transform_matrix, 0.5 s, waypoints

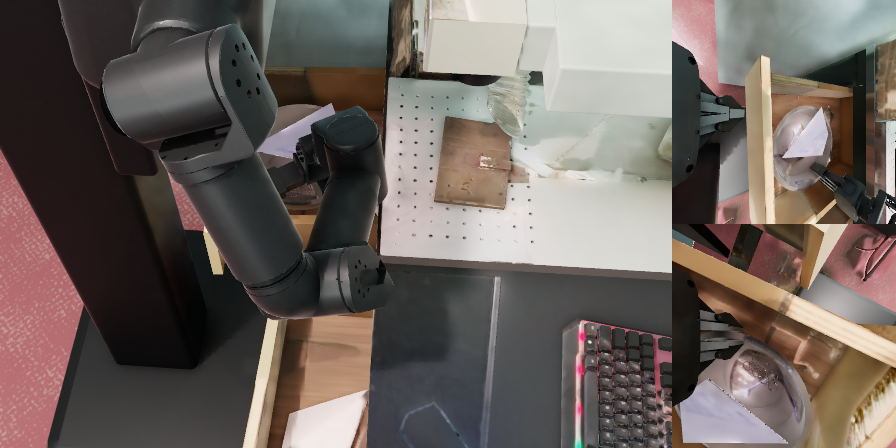R 118 64 -141, -4 17 -98, -49 85 17, 14. L -132 247 -93, 61 0 -79, 0 -100 0, 0. Camera 191 -758 1047, -4 55 -84, 100 7 0
right matrix: -0.869 -0.494 -0.038 0.118 -0.493 0.853 0.170 0.064 -0.052 0.166 -0.985 -0.141; gripper: 0.014
left matrix: 0.792 -0.002 0.611 -0.132 -0.004 -1.000 0.001 0.247 0.611 -0.003 -0.792 -0.093; gripper: 0.000

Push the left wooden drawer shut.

right matrix: -0.872 -0.478 -0.103 0.118 -0.487 0.830 0.272 0.063 -0.045 0.288 -0.957 -0.141; gripper: 0.000
left matrix: 0.767 -0.009 0.642 -0.126 -0.006 -1.000 -0.006 0.248 0.642 0.000 -0.767 -0.113
